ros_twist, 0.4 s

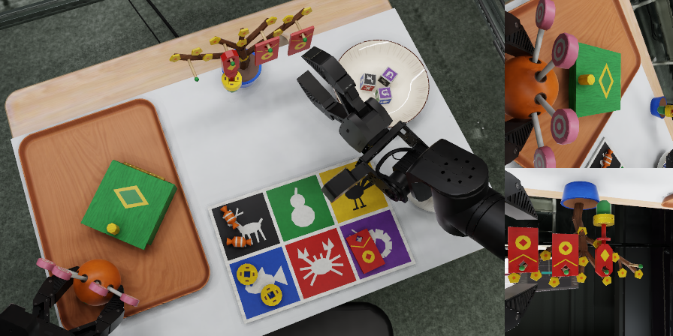R 540 -54 120, 77 64 0, 0 0 100, 81. L 187 296 33, 68 -29 -68, -39 -92 0, 77. Camera 150 39 877, 26 0 -96, -1 -100 0

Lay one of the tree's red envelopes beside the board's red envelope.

right_twist: {linear: {x: 0.062, y: 0.024, z: 0.004}, angular: {x: 0.00, y: 0.01, z: 0.01}}
right_gripper: {position: 0.082}
left_twist: {linear: {x: -0.009, y: 0.004, z: 0.010}, angular: {x: 0.00, y: 0.00, z: 0.00}}
left_gripper: {position: 0.095}
